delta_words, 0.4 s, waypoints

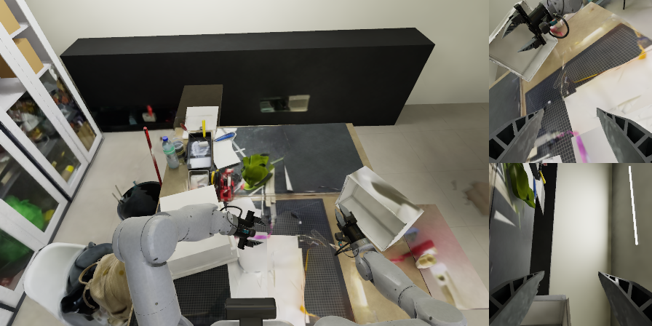R 371 944 597, -31 -15 94, -4 -99 -17, 59. L 43 931 477, 75 65 12, -30 50 -82, 60. Camera 1174, -2 74 68, 100 3 0

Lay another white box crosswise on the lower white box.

R right 118 up 18 near 5 tipnear 8 cw 17 tipleft 3 open 1 L right 113 down 90 near 20 tipnear 18 cw 4 tipright 1 close 1
